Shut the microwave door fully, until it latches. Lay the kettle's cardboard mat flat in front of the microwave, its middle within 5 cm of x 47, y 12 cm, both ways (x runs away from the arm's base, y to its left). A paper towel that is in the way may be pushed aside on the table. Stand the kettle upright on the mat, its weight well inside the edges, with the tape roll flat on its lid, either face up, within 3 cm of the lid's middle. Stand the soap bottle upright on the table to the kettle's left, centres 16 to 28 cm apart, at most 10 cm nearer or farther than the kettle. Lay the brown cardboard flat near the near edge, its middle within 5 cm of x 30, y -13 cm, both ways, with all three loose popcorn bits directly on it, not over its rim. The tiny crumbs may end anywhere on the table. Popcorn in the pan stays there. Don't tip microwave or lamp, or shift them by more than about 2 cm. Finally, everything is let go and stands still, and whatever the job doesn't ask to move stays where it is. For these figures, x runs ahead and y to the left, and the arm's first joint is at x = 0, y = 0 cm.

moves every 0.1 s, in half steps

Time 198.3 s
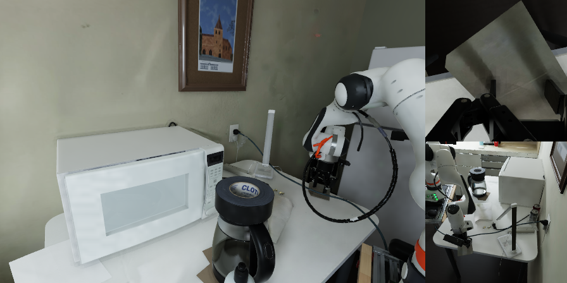C518 R646639489498600501540502408060e617504398

R481550447496492496500
R480548443496492496500
R478546438494492496500
R476546432494492498500
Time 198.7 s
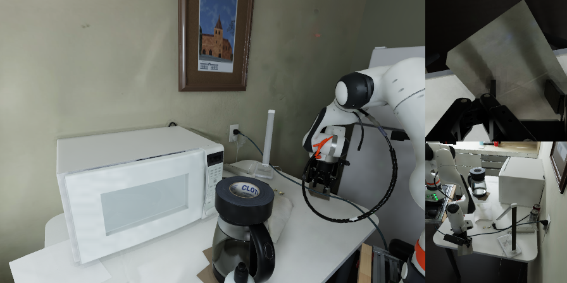C518 R646639489499600503542503409060e617503398

R475546428492494497500
R473546424492494497500
R471546422492490497500
R471548420490486497500
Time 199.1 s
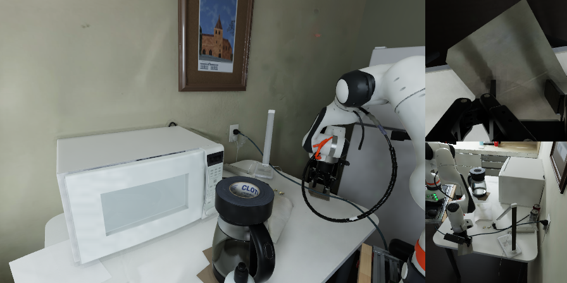C518 R645639488499600504545504411060e616502397

R469546418490484497500
R469548416490482497500
R471548416490480497500
R471548414490480497500
